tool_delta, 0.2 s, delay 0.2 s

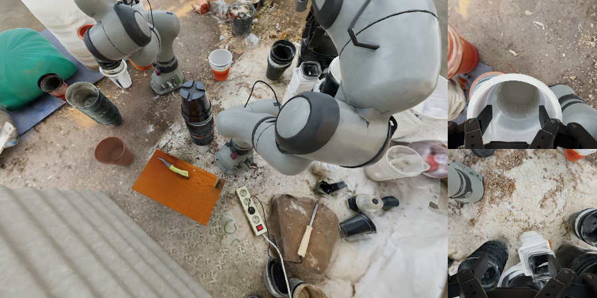R 304 425 580, 0 100 -1, 13 1 99, 88. L -471 504 998, -4 100 4, 95 5 -32, 71. Camera 863, 0 93 36, 100 0 0

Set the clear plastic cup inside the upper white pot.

R500500500 L560604501499499500517
